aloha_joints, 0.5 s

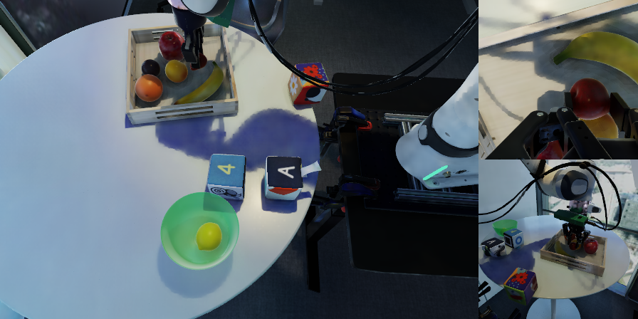R joints -24 28 7 -105 -2 131 -12, 613 -190 72, -2 3 -100, 6 100 3, 44. Camera 465 406 676, 2 -45 -89, -100 -7 1
[-0.412, 0.495, 0.114, -1.826, -0.037, 2.291, -0.211, 0.50]

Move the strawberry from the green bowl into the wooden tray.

[-0.398, 0.569, 0.099, -1.829, -0.067, 2.396, -0.206, 0.66]
